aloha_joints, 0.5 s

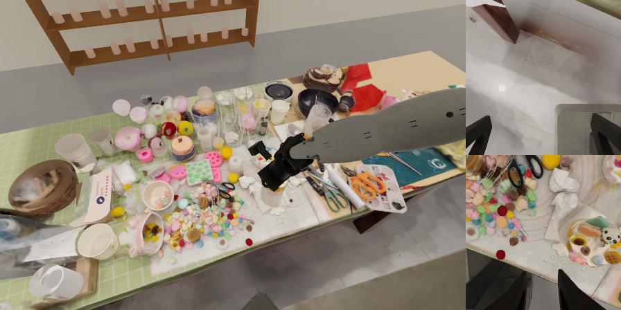R joints -43 -83 78 128 -118 -28 -52, 377 -325 239, 26 0 -97, 2 -100 0, 27. L joints -27 50 -21 -108 65 30 -32, 327 330 21, 43 0 -90, 0 -100 0, 89. Torso joints -66. Base. Head -40 54. Camera 182 5 861, 44 -40 -80, -65 -76 2
[-0.463, 0.870, -0.371, -1.889, 1.127, 0.525, -0.559, 0.99, -0.742, -1.446, 1.364, 2.234, -2.063, -0.494, -0.912, 0.30, -0.066, 0.000, 0.000, 0.000, -0.696, 0.935]

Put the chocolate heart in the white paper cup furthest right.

[-0.463, 0.870, -0.371, -1.889, 1.127, 0.525, -0.559, 0.99, -0.605, -1.292, 1.306, 2.130, -2.131, -0.405, -1.016, 0.32, -0.066, 0.000, 0.000, 0.000, -0.696, 0.935]
